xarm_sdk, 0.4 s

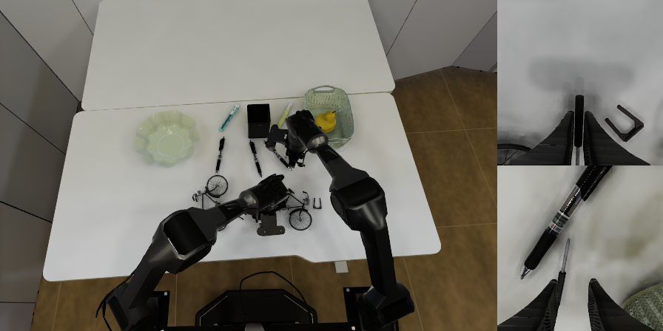R 464 -135 43, 9 -7 -99, 95 -29 10, 21. L 263 -5 28, 0 18 -98, -13 98 18, 5. Camera 3 14 960, 42 0 -91, -1 -100 -1
right.set_servo_cartesian([464.1, -135.2, 43.1, 174.2, 2.2, 72.7])
right.set_gripper_position(182)
left.set_servo_cartesian([262.7, -4.8, 27.5, 169.7, 1.1, -172.8])
left.set_gripper_position(46)

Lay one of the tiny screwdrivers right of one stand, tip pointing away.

right.set_gripper_position(177)
left.set_servo_cartesian([259.4, 2.0, 12.9, 166.7, 0.1, -173.3])
left.set_gripper_position(0)
